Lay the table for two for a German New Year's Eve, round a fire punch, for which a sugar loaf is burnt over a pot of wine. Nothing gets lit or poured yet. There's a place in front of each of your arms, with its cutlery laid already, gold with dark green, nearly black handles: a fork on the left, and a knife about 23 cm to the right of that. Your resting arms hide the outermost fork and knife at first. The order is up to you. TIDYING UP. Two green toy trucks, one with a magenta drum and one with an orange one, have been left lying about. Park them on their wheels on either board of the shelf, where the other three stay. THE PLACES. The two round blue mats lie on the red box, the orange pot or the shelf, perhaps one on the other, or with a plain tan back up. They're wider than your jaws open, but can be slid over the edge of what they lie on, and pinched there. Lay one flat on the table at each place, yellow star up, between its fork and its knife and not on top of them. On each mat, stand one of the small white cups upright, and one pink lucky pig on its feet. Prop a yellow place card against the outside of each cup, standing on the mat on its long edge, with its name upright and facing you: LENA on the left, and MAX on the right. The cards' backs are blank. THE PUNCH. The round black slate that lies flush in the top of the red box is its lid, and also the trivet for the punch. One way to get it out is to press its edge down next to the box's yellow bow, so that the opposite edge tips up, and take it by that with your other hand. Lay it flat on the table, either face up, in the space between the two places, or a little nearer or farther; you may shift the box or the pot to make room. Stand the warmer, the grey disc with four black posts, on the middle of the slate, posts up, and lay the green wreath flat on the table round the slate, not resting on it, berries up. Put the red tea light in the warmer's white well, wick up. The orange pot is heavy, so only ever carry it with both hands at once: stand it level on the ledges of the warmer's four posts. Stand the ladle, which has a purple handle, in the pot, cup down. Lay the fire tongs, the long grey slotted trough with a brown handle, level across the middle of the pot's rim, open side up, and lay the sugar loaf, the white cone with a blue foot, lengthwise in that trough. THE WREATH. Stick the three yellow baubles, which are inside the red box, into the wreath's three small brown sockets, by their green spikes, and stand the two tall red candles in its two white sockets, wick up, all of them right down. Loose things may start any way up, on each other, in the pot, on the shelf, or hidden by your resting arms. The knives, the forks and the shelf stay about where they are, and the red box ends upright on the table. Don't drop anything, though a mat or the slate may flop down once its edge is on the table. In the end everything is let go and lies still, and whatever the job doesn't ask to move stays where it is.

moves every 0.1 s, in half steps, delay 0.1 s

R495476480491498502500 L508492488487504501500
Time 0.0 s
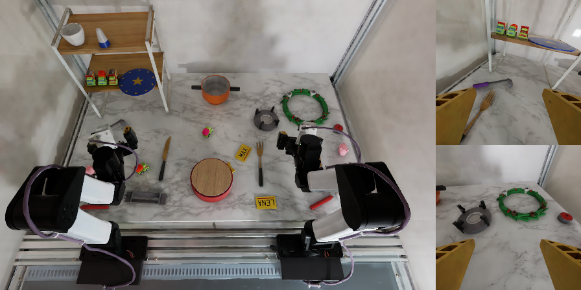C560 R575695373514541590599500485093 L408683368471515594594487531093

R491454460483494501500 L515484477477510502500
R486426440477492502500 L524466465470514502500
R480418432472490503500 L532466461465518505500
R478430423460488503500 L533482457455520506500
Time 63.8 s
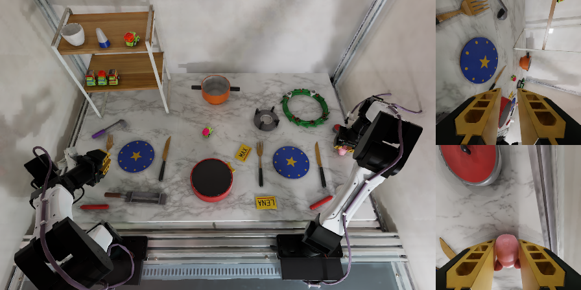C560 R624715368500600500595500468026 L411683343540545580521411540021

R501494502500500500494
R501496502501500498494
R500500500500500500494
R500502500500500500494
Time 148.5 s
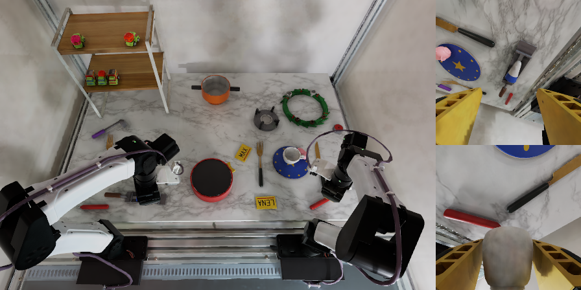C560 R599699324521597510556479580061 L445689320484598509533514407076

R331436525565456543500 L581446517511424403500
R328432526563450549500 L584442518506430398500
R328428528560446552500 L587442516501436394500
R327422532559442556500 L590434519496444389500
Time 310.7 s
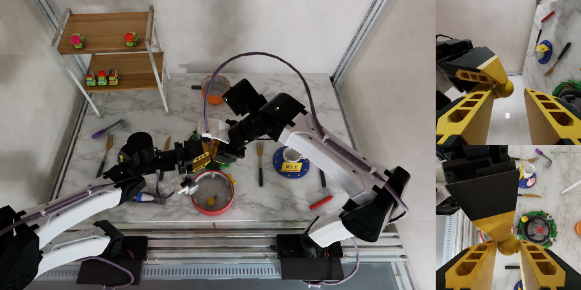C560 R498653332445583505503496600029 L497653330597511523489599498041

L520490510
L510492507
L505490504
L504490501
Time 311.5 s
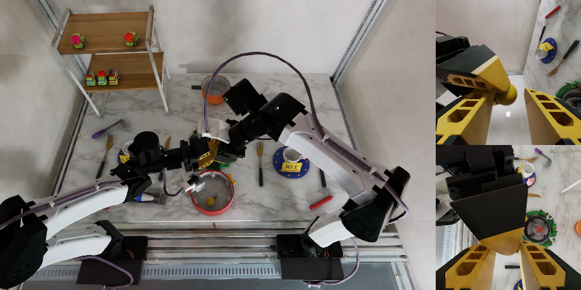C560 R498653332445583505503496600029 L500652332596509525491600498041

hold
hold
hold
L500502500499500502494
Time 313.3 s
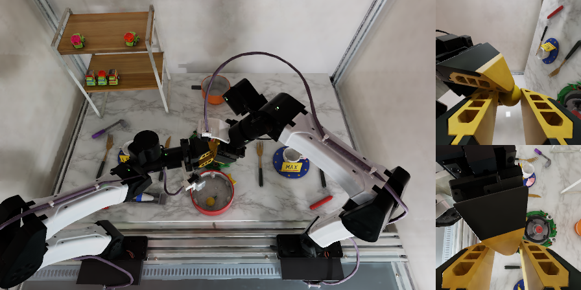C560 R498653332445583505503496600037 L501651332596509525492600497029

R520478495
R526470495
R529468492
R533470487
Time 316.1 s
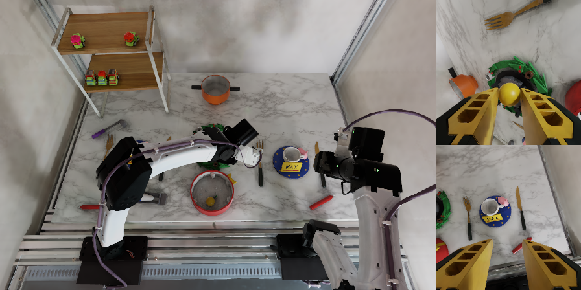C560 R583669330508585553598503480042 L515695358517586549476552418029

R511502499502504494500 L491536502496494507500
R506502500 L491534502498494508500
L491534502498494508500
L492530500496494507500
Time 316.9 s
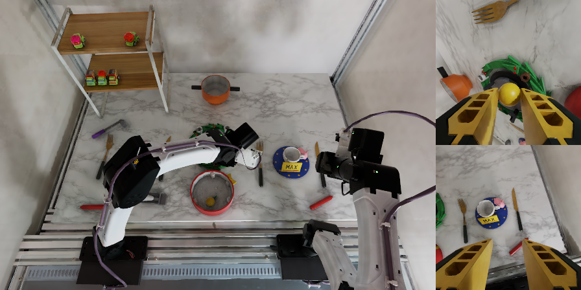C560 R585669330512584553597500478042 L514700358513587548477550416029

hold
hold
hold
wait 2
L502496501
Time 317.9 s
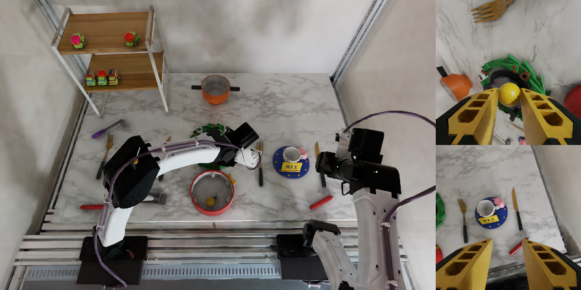C560 R585669330512584553597500478042 L513699358513587548477549416029

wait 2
L501506498
L501512496502500499500
L500516494
L498520491
L498520491
L500514494
L502508499
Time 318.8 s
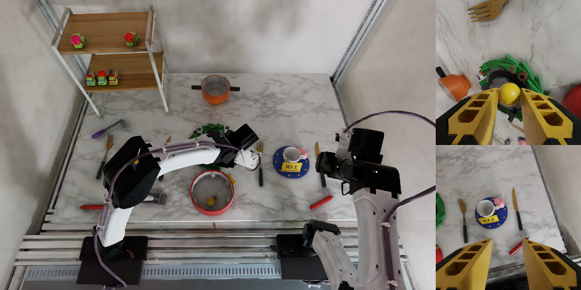C560 R585669330512584553597500478042 L513700357512587547476549416029

L502508499
L502508499
L502508499
L501506498
hold
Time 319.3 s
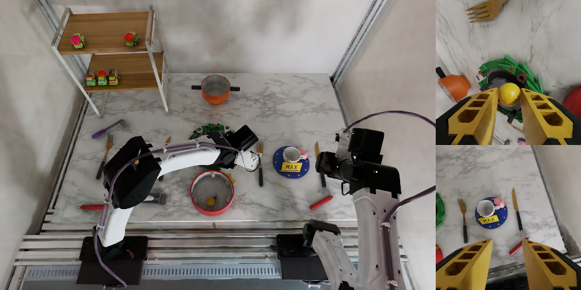C560 R585669330512584553597500478042 L513701357513587548476550416029

hold
L502496501
L500496500
hold
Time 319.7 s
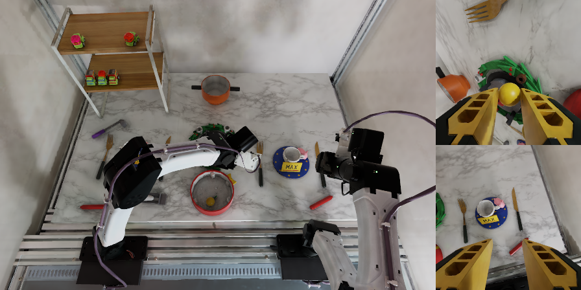C560 R585669330512584553597500478042 L513702357513586549477550417029

hold
L500496500
L500496500
L500494500
L500498500
L502502501
L504504501
L504506501
L504510501
L500514500
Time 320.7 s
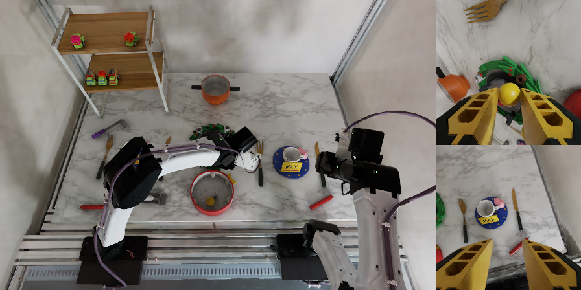C560 R585669330512584553597500478042 L513702357513586549477550417029

L500514500
L498514499
L502508501
L502508501
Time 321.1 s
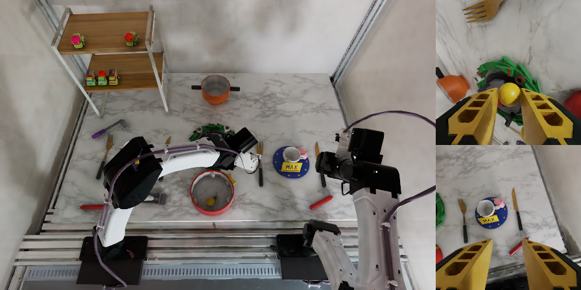C560 R585669330512584553597500478042 L513703357513586549477551417029

L500508500
L500508500
L500508500
L500508500
L500508500
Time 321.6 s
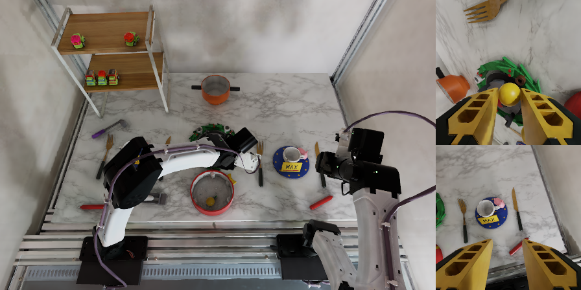C560 R585669330512584553597500478042 L513703357514586549477551417029

L500508500
L500508500
L500508500
L500506500
L500504500
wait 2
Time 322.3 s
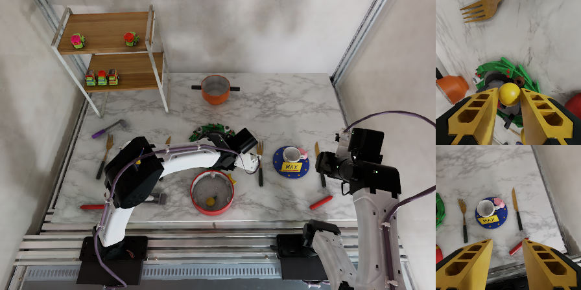C560 R585669330512584553597500478042 L513704357513586549477550417029

hold
L500504500
L500510500
L500516500
L500520500
L498516499
L498510499
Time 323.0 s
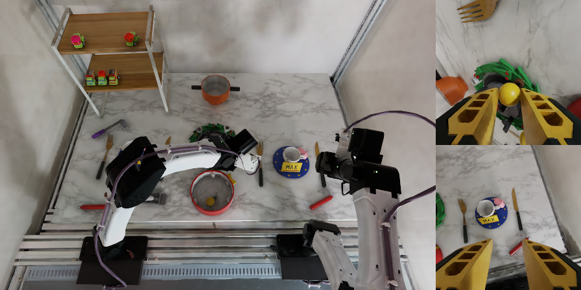C560 R585669330512584553597500478042 L514706357513586549477550417029

L498504499
hold
hold
hold
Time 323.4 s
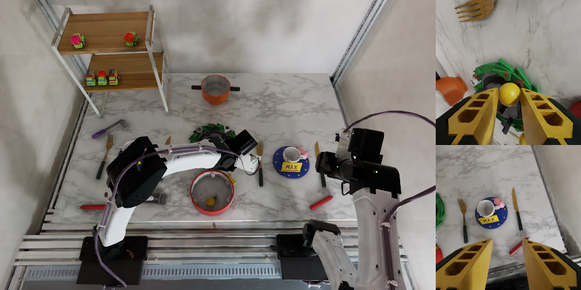C560 R585669330512584553597500478042 L514706357513586549477551417029

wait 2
L499466498499500498500
L497432497499500496500
L488418497493488490500
L480404498487476482500
L471402494478454469500
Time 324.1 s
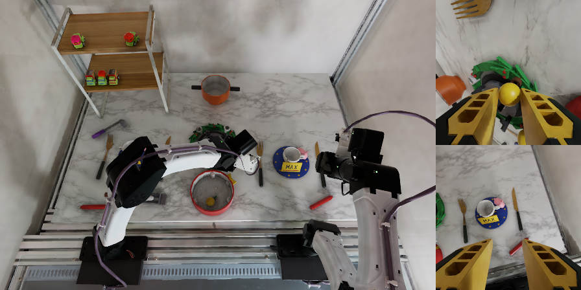C560 R585669330512584553597500478042 L512706356511587548479549415029

L461408491470436458500
L451426488465422455500
L449440483461416454500
L448448477459410453500
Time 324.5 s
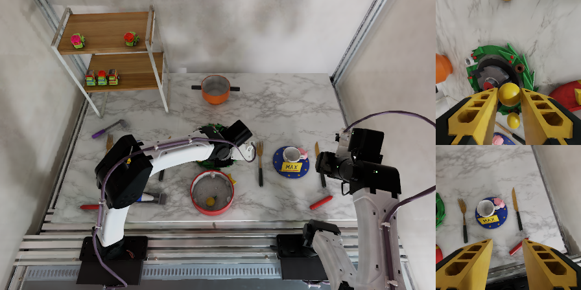C560 R585669330512584553597500478042 L507699356512591540512539409029

L446454470455404452500
L437458465453398453500
L433462464449392452500
L433466464449392454500
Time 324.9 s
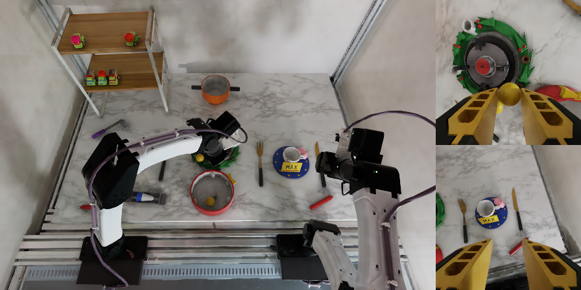C560 R585669330512584553597500478042 L498697354516595528565512425029

L437468465448392456500
L443472467451398459500
L449474467451402461500
L451478467452404464500
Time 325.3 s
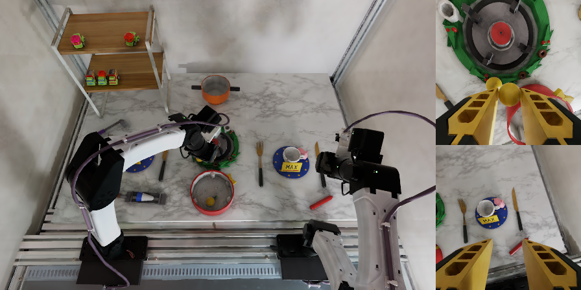C560 R585669330512584553597500478042 L489698352520596518592488462029

L452478470452404465500
L452484470450402465500
L454486472448400464500
L453490474445396466500
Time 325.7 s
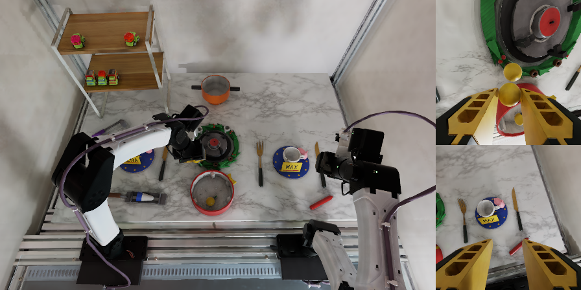C560 R585669330512584553597500478042 L480701348526596507595473514029

L456492479445394466500
L459496484449398467500
L462500487451402467500
L481502495468432474500
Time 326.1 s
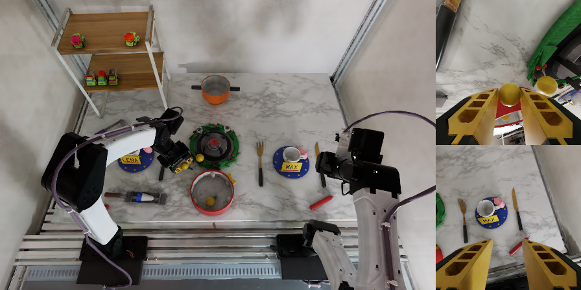C560 R585669330512584553597500478042 L470707344535594496570477567029

L498504501483458479500
L511504505495480482500
L512510503498490487500
L508514502499494489500
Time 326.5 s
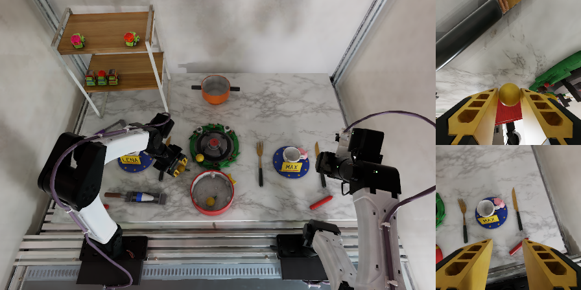C560 R585669330512584553597500478042 L468711344542591497551479583029

L502520499496496493500
L501512496496498493500
L502502499496500493500
L499502496495500496500
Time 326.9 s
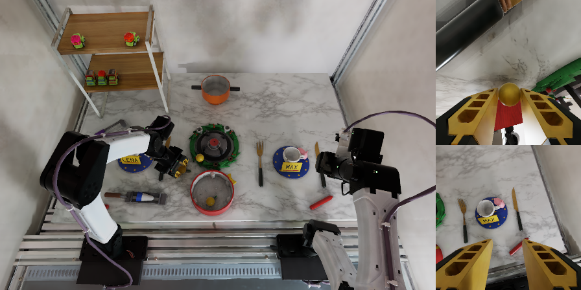C560 R585669330512584553597500478042 L468713344543590498550478584029

L497500495495498496500
L495500495494498498500
L495500495494498498500
L496500493494500498500
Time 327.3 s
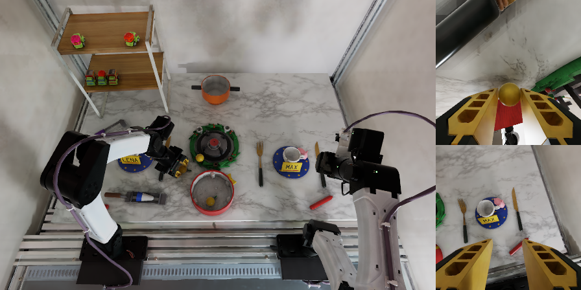C560 R585669330512584553597500478042 L469713344544590498550478584029

L497500495
L497500497
L497500497
L497500497
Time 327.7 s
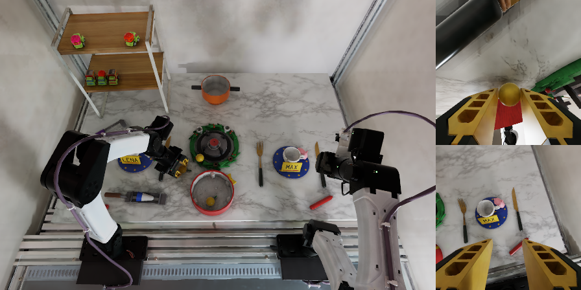C560 R585669330512584553597500478042 L468713344545589497549478584029

L497498497
L497498497
L497498497
L499500498
L499500498
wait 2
L499498496498500501529
L499500496498500501529
L495472505504502499518
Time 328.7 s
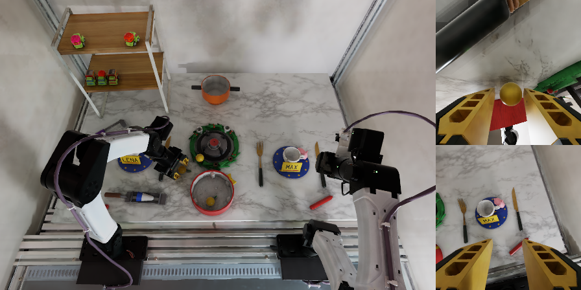C560 R585669330512584553597500478042 L468714343545589495549480585056

L490446514511502499500
L485438515511502497500
L485432517511502497500
L484432512514510494500
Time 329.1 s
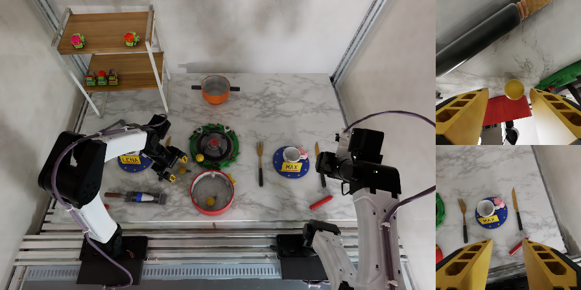C560 R585669330512584553597500478042 L466711342544590493550482585057

L483434508514516494500
L486446506522530490500
L494454507527542487500
L500466506534556483500
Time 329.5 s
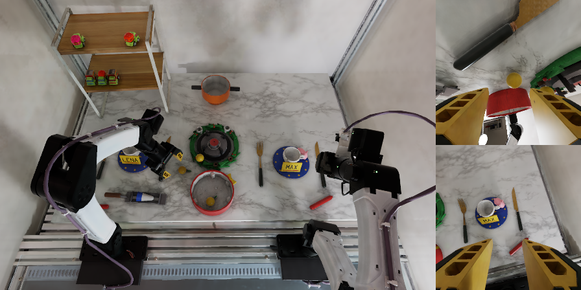C560 R585669330512584553597500478042 L461706343543590493556479580057

L506470508539564480500
L509472511548574476500
L509472511553582474500
L507474510563594470500
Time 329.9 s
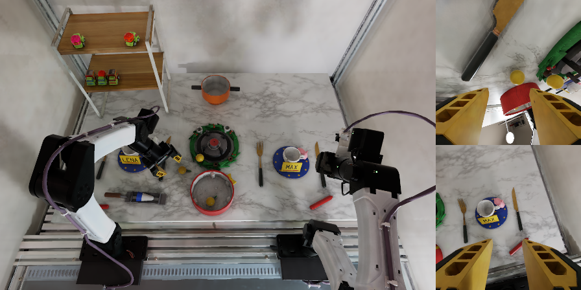C560 R585669330512584553597500478042 L460705343546588492575466556057

L506476508569604468500
L505478505574608467500
L506480502576610466500
L506484500576606466500
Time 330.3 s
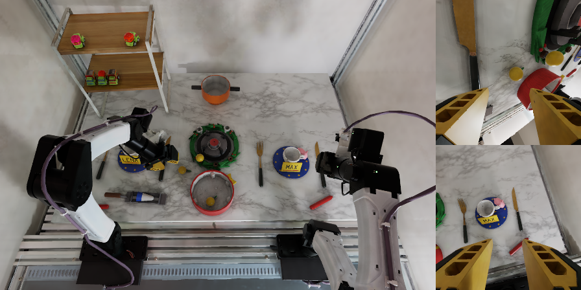C560 R585669330512584553597500478042 L458703345553585493585447505057

L507488498576604466500
L508490494573594469500
L509494492569588470500
L509494490566580471500
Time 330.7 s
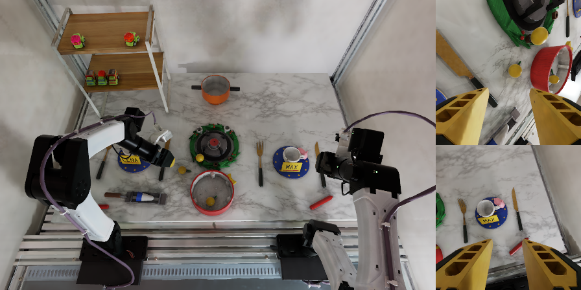C560 R585669330512584553597500478042 L457702346560580494567446449057

L508492494565574471500
L508492494564570472500
L509492496566570471500
L514496496570568472500
